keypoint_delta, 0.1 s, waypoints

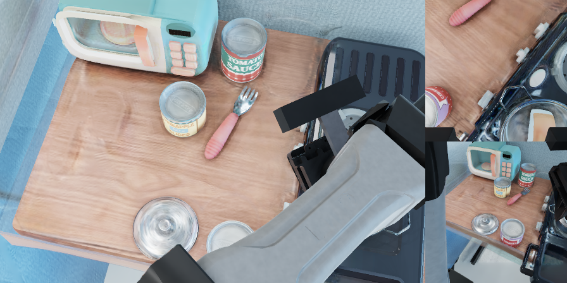R 143 642 167, -18 94 27, 90 5 44, 26. Camera 747, 0 92 38, 100 0 0

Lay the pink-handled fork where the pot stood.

R481457511502502504516504494
